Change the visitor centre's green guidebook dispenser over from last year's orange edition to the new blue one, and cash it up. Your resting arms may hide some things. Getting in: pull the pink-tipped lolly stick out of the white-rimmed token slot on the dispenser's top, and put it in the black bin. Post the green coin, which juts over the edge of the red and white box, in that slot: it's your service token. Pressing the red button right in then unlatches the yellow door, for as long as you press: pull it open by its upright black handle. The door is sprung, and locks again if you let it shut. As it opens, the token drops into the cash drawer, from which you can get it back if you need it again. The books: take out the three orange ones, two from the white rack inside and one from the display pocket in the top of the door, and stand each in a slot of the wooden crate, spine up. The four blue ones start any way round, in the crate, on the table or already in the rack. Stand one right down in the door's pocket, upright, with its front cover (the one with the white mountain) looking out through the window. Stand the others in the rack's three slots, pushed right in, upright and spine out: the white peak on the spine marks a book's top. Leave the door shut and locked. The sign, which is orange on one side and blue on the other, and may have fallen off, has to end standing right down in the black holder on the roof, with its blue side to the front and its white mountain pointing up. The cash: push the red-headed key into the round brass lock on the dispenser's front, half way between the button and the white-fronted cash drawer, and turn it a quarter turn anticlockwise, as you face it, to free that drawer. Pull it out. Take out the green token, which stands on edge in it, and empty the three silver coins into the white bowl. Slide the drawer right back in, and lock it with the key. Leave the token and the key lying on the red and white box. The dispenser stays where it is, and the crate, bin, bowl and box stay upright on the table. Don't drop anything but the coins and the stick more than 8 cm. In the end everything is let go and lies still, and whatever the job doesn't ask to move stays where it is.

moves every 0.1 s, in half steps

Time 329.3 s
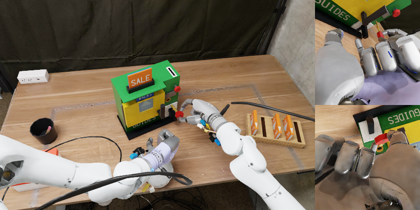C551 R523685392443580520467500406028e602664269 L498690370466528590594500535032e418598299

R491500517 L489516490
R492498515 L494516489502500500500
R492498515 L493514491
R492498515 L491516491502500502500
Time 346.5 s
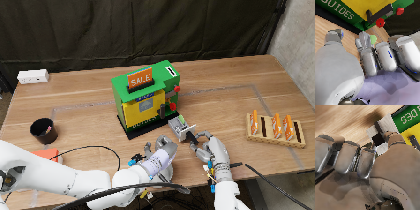C551 R536700371439556555433500426016e595664234 L497694367466526590594500535031e418601298

R505494505
R504496503
hold
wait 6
R500498500502494500490 L508500485497494495500
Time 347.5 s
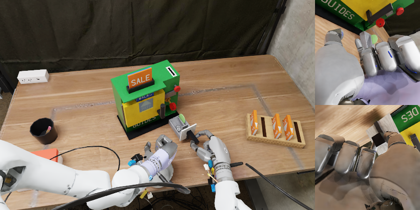C551 R536699371439556556433500426016e596664235 L497694367465526590593500536031e418602298

R500498500502486500490 L515498470494488489500
R502500500502474500490 L530494448489482482500
R506500501504466503490 L534492434485476478500
R510498503504480501490 L527496455490486484500
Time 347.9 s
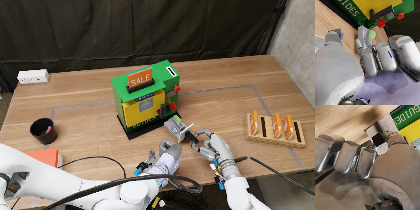C551 R536698371429554546447501415016e605662238 L500692358457536583587493548031e419606298

R512496504502480498490 L527494455490486482500
R501490496502466500490 L526486447487478478500
R510484501502462500490 L535474441484476473500
R512480504502462500490 L532468448484474473500
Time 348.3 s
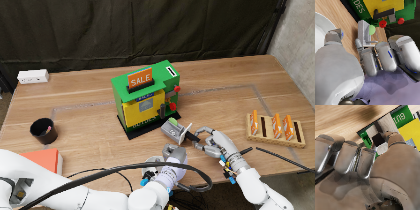C551 R536696370420553528468501405016e615658245 L504689349451550572577486562031e420611297

R510476503500462498490 L528460462484474471500
R510472503501462496490 L525456469484474469500
R505462505501462496490 L517452484486474470500
R501458506500462498490 L513452492488474470500
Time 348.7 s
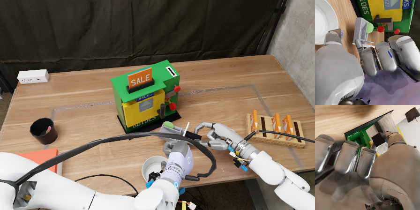C551 R536690369416554504496501400016e623653257 L508680344450566556560479577031e421614297

R499452506500462498490 L505452505490474470495
R497450506501464496490 L502454510490474470495
R491448503501462494490 L497456520490472470500
R488446500501462494490 L496456524490472470500e495512491
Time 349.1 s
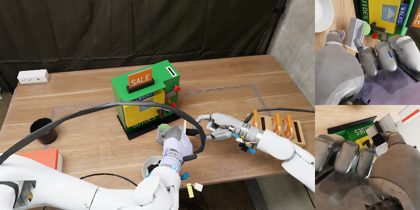C551 R535681368420557481523499403016e626649270 L507671347456579542539475589027e421614297

R488446500501464496490 L495458532492474471500e495510491
R488448498501466496490 L495462536491474468500
R490460499503474496490 L494466540491474468500
R492468501503480496490 L493466544491474468500
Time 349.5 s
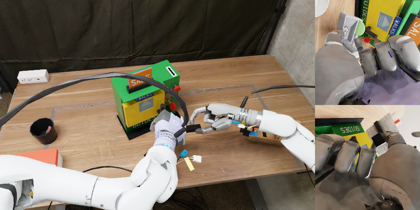C551 R533672367428560464544499410016e625645282 L506665354468590528517476596027e420615296

R496484499500490498490 L491470545488474470500
R498492502 L491472547488474470500e501514494
L491476547488476470500e500522490
L489482545487476468500
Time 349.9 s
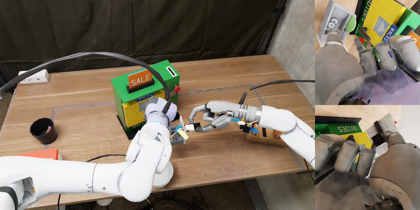C551 R532671367430560463546499411016e625645285 L505660362484598515496484599027e420617295

L488492541486476470500
L489500535488478474500
L493504521490486482500
L500510510497494491500e506534487
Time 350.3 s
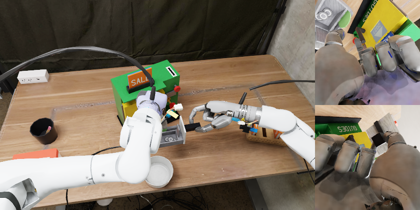C551 R532670367429560463546499411016e625645285 L502660368497600507482492598027e420620294

L502514502e506536485
L503522496
L502520498
L502516502498500498500
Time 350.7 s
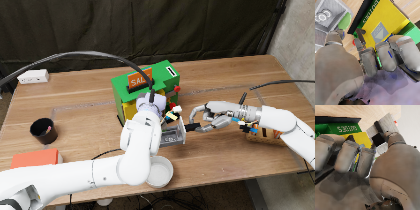C551 R532670367429560463546499411016e625645285 L502663368498600507481493598027e421624291

L502518500
L500514500e508528487
L500510498e508524489
L502506498
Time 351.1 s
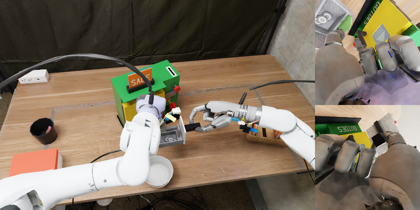C551 R532670367429560463546499411016e625645285 L502665369499600507481493598027e421628289

hold
hold
hold
L504516499496500497500
L504530499494500497500
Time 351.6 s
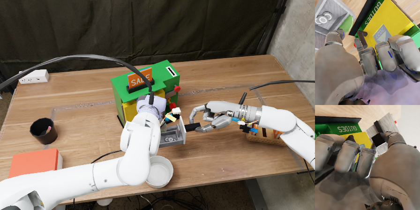C551 R532670367429560463546499411016e625645285 L503667369499600505481495598027e422629289

L504540499492500497500
L504540499494500497500
L502524498496500497475e506526485
L503510496498500498475e506518489
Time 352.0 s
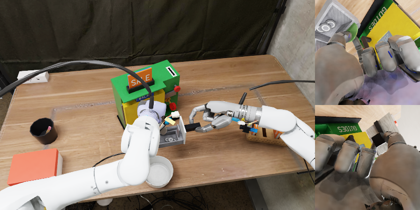C551 R532670367429560463546499411016e625645285 L503673368501600502482498598004e423632287

hold
hold
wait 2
L498478502
L498458502
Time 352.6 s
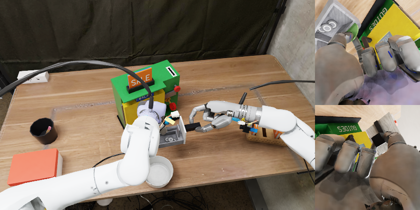C551 R532670367429560463546499411016e625645285 L503672368502600501481499598000e423632287

L499434504
R502504500 L501420506
R502506500 L472444512498494498500
L441480515490488497500
